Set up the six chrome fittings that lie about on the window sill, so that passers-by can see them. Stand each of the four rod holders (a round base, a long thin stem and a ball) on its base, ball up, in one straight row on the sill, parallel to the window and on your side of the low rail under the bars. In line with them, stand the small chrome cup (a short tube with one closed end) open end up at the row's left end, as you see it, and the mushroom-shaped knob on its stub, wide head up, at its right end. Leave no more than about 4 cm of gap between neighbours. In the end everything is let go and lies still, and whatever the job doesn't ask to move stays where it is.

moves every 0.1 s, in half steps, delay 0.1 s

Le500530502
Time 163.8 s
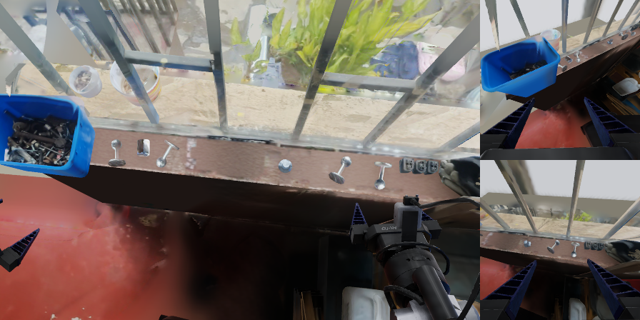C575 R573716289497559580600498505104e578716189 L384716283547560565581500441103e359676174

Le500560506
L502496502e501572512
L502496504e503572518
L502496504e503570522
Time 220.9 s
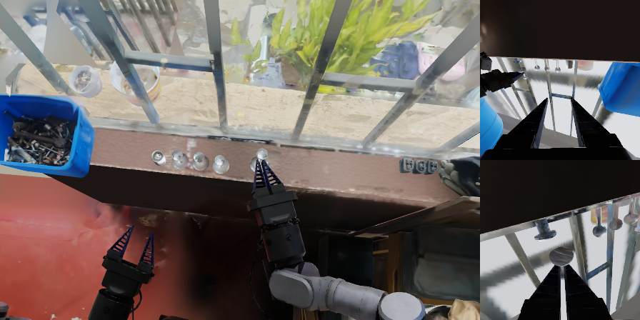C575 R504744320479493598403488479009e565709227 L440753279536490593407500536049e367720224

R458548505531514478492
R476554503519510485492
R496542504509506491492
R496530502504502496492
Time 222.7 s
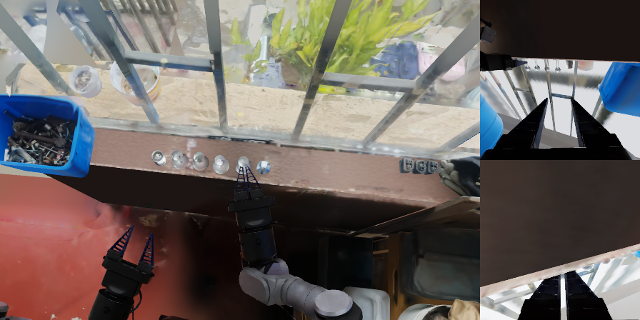C575 R500757321484482597401500484009e546725226 L440753279536490593407500536049e367720224

R496514498
R498510498
R500500500
R500500500500500500492
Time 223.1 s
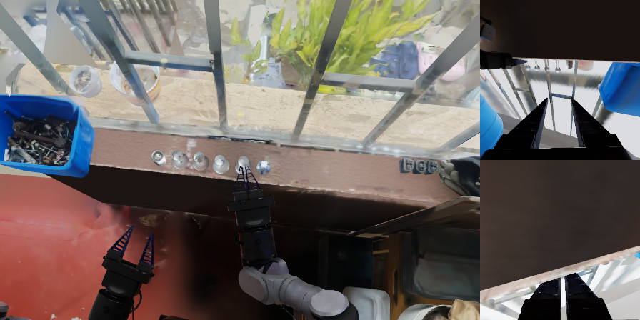C575 R500757321484482597401500484009e545725226 L440753279536490593407500536049e367720224

hold
hold
hold
R498502498500500500519
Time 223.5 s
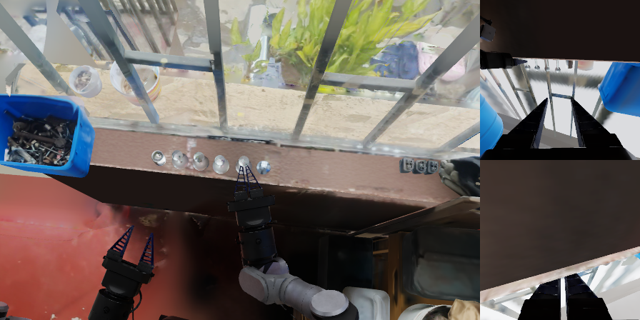C575 R500757321484482597401500484008e545725226 L440753279536490593407500536049e367720224

R498502496500500500519
R500502496500500500515
hold
R501502486
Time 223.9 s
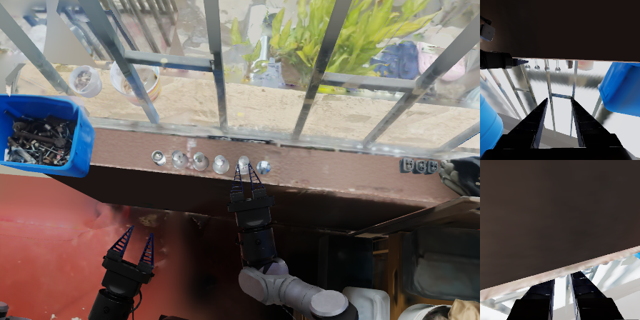C575 R500757321484482597401500484026e546726225 L440753279536490593407500536049e367720224

R503504476
R507502451
R512496433
R511494421e549504455
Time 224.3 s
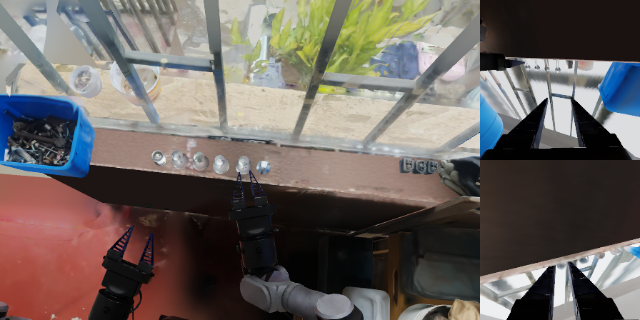C575 R502757310484481597401501484026e551726221 L440753279536490593407500536049e367720224

R509488421e547504451
R512490435
R511490449
R504494474
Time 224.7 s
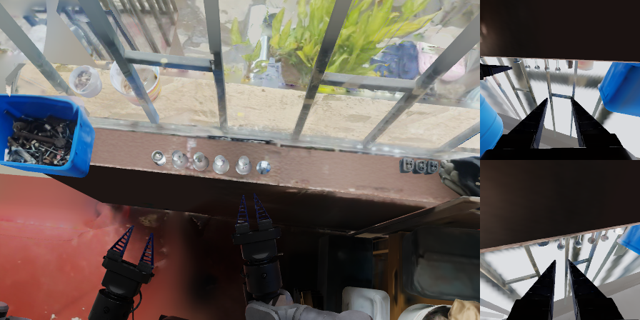C575 R504755298484482597401500484026e557726215 L440753279536490593407500536049e367720224

R502498492
hold
hold
hold
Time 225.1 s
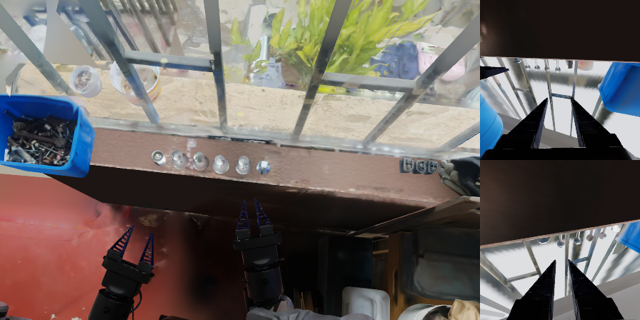C575 R504755297484482597401500484026e558726214 L440753279536490593407500536049e367720224

hold
hold
hold
hold
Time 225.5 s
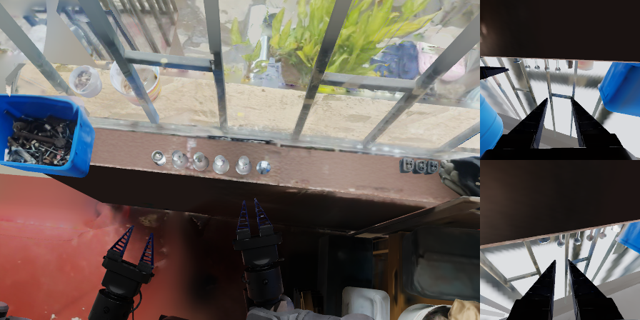C575 R504755297484482597401500484026e558726214 L440753279536490593407500536049e367720224

hold
hold
hold
hold
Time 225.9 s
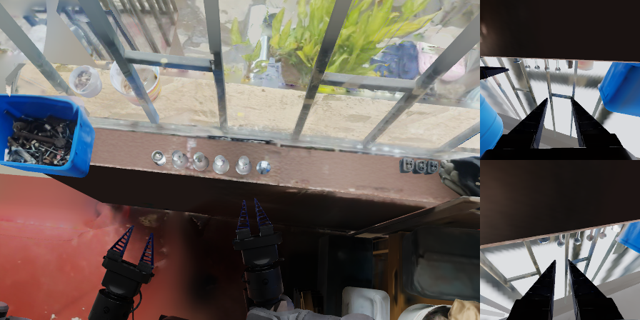C575 R504755297484482597401500484026e558726214 L440753279536490593407500536049e367720224

hold
hold
hold
hold
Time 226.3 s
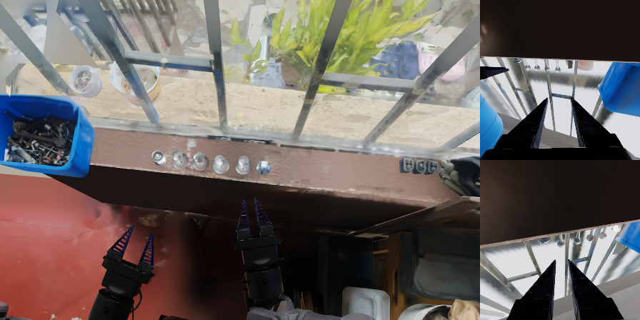C575 R504755297484482597401500484026e558726214 L440753279536490593407500536049e367720224

done
